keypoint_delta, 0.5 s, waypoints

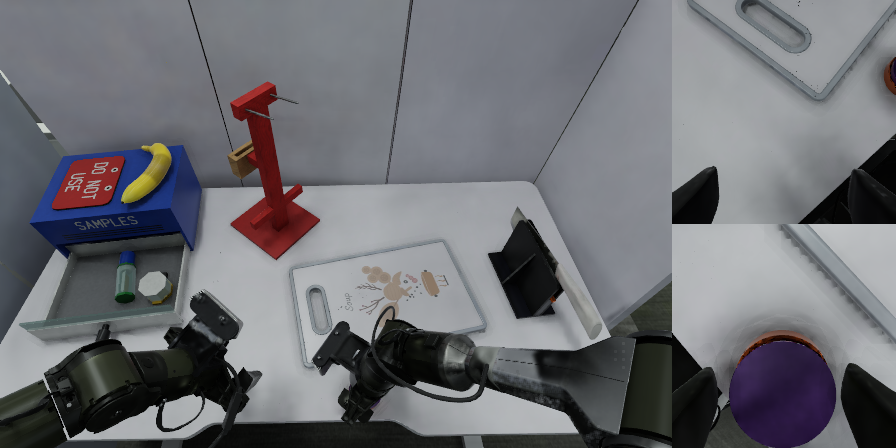R 36 664 180, -13 99 8, 55 0 84, 64. L -154 547 183, 32 87 38, 76 0 -64, 69. Camera 699, -1 78 63, 100 2 0

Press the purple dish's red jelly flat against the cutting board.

R503500499508500510492501487 L500501500502500498495499504
